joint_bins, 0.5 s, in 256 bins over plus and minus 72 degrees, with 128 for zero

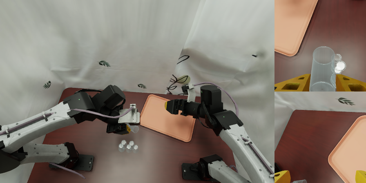R joints 18 54 43 -30 -32 20, 237 -135 222, 44 71 -54, 41 -70 -59, 69. L joints -55 66 64 -56 18 28, 121 49 224, 4 -58 -81, -100 -4 -2, 25. Camera -138 4 871, 55 3 -83, 8 -100 2

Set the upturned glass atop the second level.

144 126 134 117 168 114 189 110 156 158 93 109 119 62
